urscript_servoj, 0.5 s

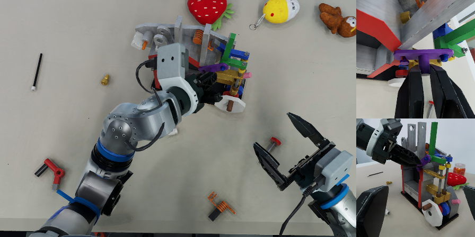R joints 15 -93 30 -15 82 -59 32, 242 -208 177, 78 62 10, 62 -78 4, 81. L joints -56 3 -10 -3 -89 49 68, 356 -101 167, 67 -57 -48, -21 -77 61, 10. Camera 80 -42 663, 36 0 -93, 0 -100 0
servoj([0.2616, -1.6314, 0.5190, -0.2634, 1.4237, -1.0250, 0.5595]) # right
rq_move(4) # right
servoj([-0.9727, 0.0483, -0.1806, -0.0511, -1.5457, 0.8495, 1.1944]) # left
rq_move(224) # left

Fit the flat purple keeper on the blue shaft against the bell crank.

rq_move(1) # right
servoj([-0.8657, 0.0299, -0.1266, -0.0787, -1.5390, 0.7683, 1.0346]) # left
rq_move(255) # left
